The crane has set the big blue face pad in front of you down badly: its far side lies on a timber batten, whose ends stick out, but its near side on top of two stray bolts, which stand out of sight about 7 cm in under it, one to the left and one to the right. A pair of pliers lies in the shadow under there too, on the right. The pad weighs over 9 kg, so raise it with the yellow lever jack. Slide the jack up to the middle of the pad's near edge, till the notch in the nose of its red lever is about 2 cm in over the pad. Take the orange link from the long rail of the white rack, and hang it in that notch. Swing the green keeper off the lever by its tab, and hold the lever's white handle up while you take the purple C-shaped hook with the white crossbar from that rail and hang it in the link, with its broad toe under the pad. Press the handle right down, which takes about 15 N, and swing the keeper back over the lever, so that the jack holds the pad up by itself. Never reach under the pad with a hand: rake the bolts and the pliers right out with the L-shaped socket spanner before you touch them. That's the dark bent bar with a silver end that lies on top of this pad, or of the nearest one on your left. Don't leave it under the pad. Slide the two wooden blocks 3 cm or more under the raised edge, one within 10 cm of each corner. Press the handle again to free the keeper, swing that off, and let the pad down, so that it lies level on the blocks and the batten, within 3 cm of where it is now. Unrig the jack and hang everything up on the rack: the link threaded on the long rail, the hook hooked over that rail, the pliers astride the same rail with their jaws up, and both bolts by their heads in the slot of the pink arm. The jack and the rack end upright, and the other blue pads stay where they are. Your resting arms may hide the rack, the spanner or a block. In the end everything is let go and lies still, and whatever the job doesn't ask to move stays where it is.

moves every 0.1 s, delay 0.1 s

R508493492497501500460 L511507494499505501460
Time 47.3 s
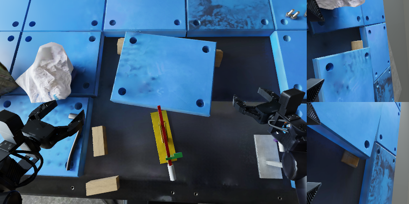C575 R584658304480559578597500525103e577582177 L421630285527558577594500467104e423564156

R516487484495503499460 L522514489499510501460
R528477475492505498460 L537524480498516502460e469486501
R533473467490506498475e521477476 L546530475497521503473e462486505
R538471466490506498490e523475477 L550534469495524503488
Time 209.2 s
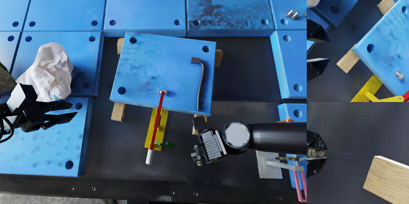C575 R541695232504596472598501517015e595569246 L412645281541587529557500418033e366516221

R500507498
R499502498
hold
hold
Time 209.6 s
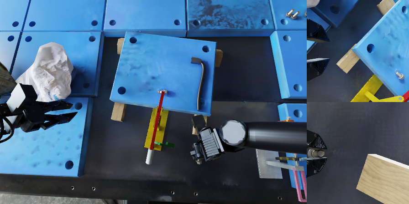C575 R542698232505596471599500517015e593571245 L412645281541587529557500418033e366516221

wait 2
R500500500500500500532
R500500500500500500532
R500500500500500500526
R500499500500500500510
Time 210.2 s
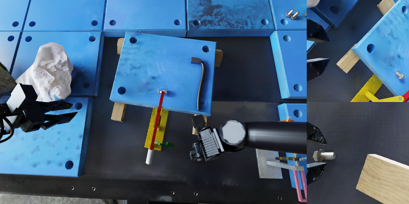C575 R542698232505596471599500517040e594571245 L412645281541587529557500418033e366516221

R501490498506500501500
R501481496511500502500
R503486487520500504500
R503495483528500505500
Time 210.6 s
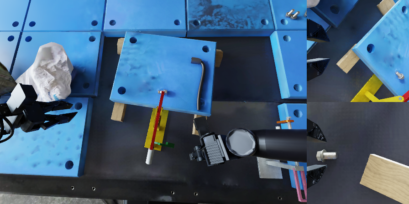C575 R541694235503599487598500518046e599569240 L412645281541587529557500418033e366516221

R504497468527501506500
R504499468527501506500
R506501468527500505500
R507503469527500504500e483523441
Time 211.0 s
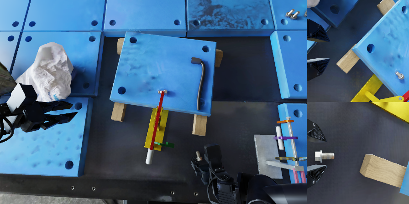C575 R542692231493592539598501517046e603573219 L412645281541587529557500418033e366516221

R505503471523500504500e477522445
R507504475518501503500
R505503484513501501500
R503503489508501500500
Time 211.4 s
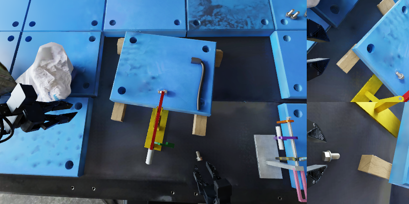C575 R543692224488577563598501518046e596580203 L412645281541587529557500418033e366516221

R501501495504500500500
R501501497
hold
hold
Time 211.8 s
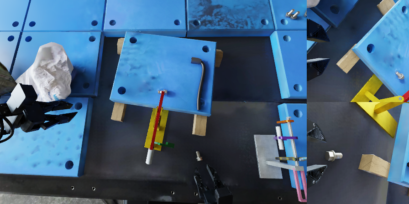C575 R543692222488573567598500518046e591582199 L412645281541587529557500418033e366516221

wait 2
R501507511
R501515521
R500515525
R499513521
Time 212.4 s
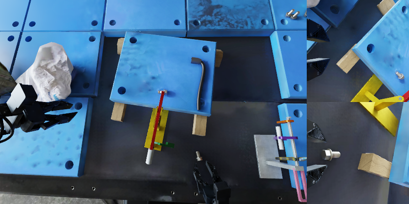C575 R543697228488573567598500517046e589584200 L412645281541587529557500418033e366516221

R499511515
R499509511
R500505505
R500502502
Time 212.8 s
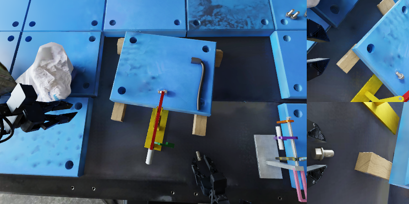C575 R543700232488573567598500517046e587585201 L412645281541587529557500418033e366516221

hold
hold
hold
hold
R500500500500501500460
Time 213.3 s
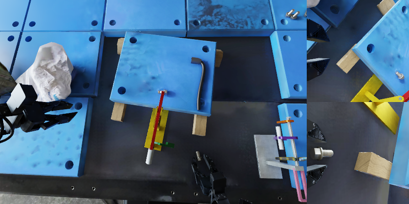C575 R543700233488573567598500517046e586585201 L412645281541587529557500418033e366516221

R500499500500501500460
R500499500500500500465
R500499500500500500476
R501487500500500500476
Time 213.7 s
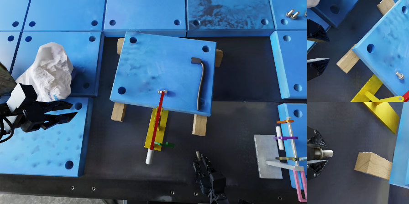C575 R543700233489573567599500517026e589584202 L412645281541587529557500418033e366516221

R501474500500500500476
R514465498495500500490
R524461495491501500490
R538460494488502499490
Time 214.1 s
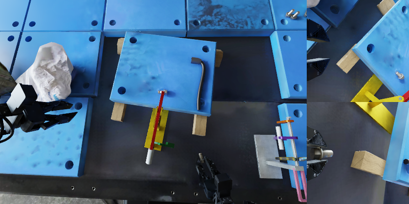C575 R548688231490578562599500516026e602575206 L412645281541587529557500418033e366516221

R542461492486503499490
R546461492485503499490e549435501
R545461492485503499490e543430495
R547460494485504498490
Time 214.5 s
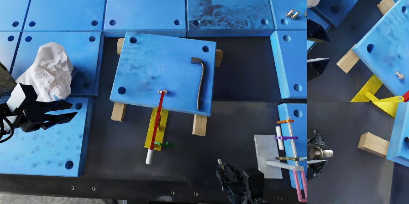C575 R565673225493590542599502512026e621551208 L412645281541587529557500418033e366516221

R545460495486503499490
R545460496486503499490
R547461496486504498490
R546462499487503497490
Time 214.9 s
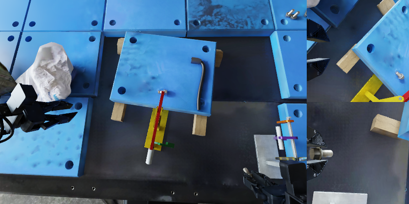C575 R581660220494597522600504508026e629525204 L412645281541587529557500418033e366516221

R547465498487503497490
R547474501487503498490
R548482502487502498490
R546492504488501497490
